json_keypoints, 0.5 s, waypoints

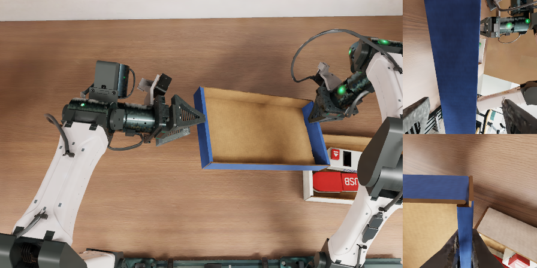R 369 -255 97, -15 40 -90, 9 -90 -42, 9. L 297 57 244, 7 -89 -44, 4 -44 90, 70. Camera 33 30 886, 35 1 -94, -1 -100 -1
{"right": {"points": [386.9, -303.0, 205.8, 368.1, -241.6, 103.4, 370.6, -267.5, 91.4]}, "left": {"points": [288.7, 164.0, 297.0, 298.3, 36.8, 284.0, 295.0, 76.7, 203.3]}}

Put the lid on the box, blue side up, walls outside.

{"right": {"points": [385.8, -303.2, 212.3, 369.6, -245.6, 107.8, 371.5, -263.7, 99.5]}, "left": {"points": [293.2, 152.8, 276.2, 301.6, 25.9, 261.9, 295.0, 65.6, 182.5]}}
